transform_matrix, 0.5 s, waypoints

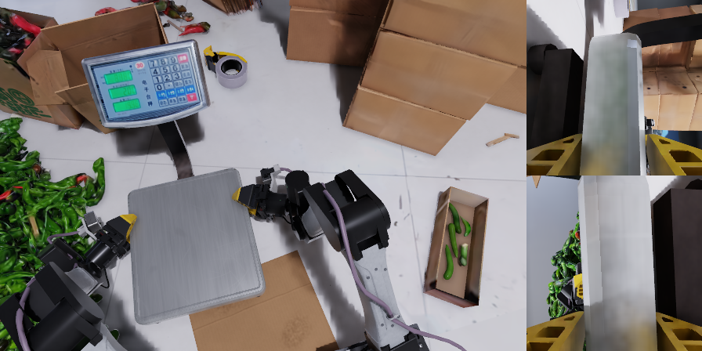R 443 8 80, 46 86 -21, -7 -21 -98, 41. L 464 290 79, 64 -76 -15, 2 -18 98, 39. Camera 97 23 896, 44 -11 -89, -28 -96 -2
right matrix: 0.886 -0.068 0.459 0.443 -0.463 -0.207 0.862 0.008 0.037 -0.976 -0.215 0.080; gripper: 0.041
left matrix: 0.770 0.017 0.638 0.464 0.630 -0.179 -0.756 0.290 0.101 0.984 -0.148 0.079; gripper: 0.039

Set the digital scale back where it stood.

right matrix: 0.873 0.026 0.488 0.454 -0.473 -0.206 0.857 0.007 0.123 -0.978 -0.167 0.110; gripper: 0.000
left matrix: 0.786 -0.061 0.616 0.468 0.598 -0.177 -0.781 0.292 0.157 0.982 -0.103 0.110; gripper: 0.000
